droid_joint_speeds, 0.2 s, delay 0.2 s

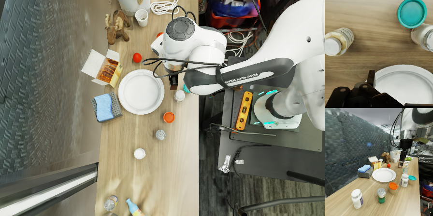R joints 20 -3 -23 -137 0 136 -15, 491 -18 139, 1 2 -100, -21 98 2, 76. Camera 473 254 932, 4 -17 -99, -98 -18 -1

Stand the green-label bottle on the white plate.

[-0.10, 0.03, -0.07, 0.03, 0.01, 0.01, -0.10, 0.08]
